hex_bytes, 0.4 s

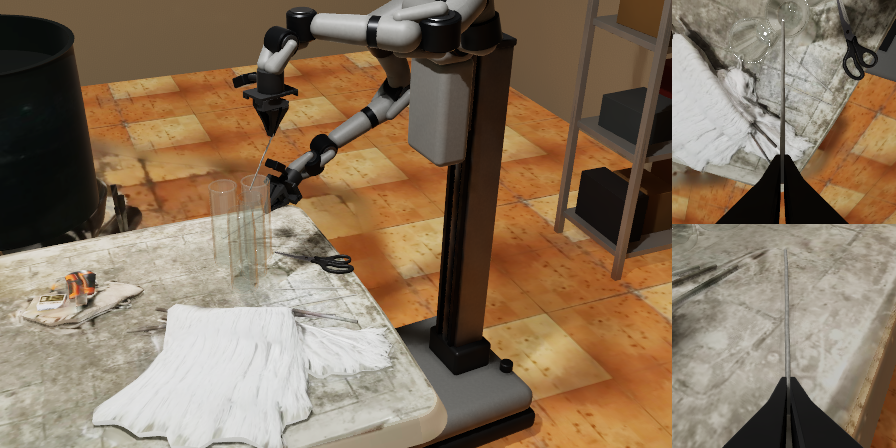R -189 1108 2014, -54 46 -71, -80 -1 60, 2. L -139 714 1645, -3 100 -4, 74 5 67, 2. Base. Camera 1120, 0 50 87, 100 0 0

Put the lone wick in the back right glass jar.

800800800800800800FFF8FC7DB91E819720872FFF8007FE803
